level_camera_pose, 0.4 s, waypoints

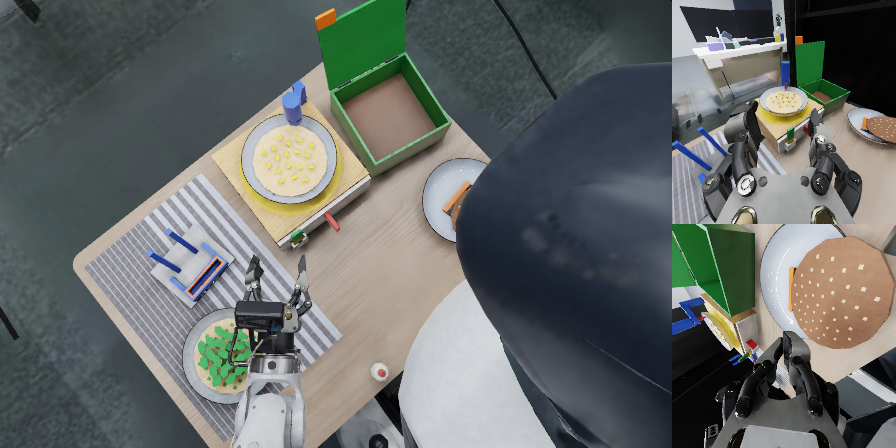R 271 1024 228, -46 79 41, 60 62 -51, 0. L -90 901 125, 2 0 100, 100 0 -2, 63. Camera 1134, 0 98 20, 100 0 0
R568756307454579541560562449000 L478725281502500600600500498063

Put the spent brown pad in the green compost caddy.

R579756297440560553546580461000 L478725281502500600600500498064
